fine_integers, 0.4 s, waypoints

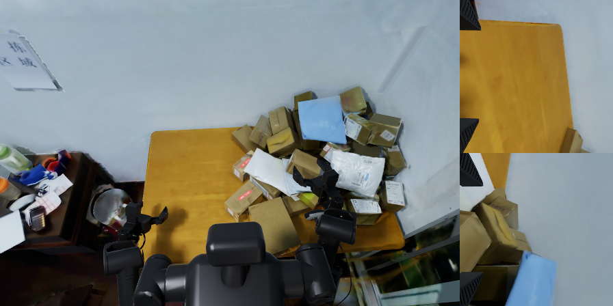R 479 -337 270, 93 26 -28, 27 -96 0, 108. L 375 341 126, 78 -20 -59, -26 -96 -2, 108. Camera -96 7 1278, 54 -2 -84, -5 -100 -1
47915,-33733,27031,-23650,-3182,-17783,10780,37468,34059,12648,26850,-3707,13675,10780

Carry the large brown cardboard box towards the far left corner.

46113,-33545,26629,-23519,-5319,-17844,6132,37141,30515,13412,26827,-5310,12605,6197
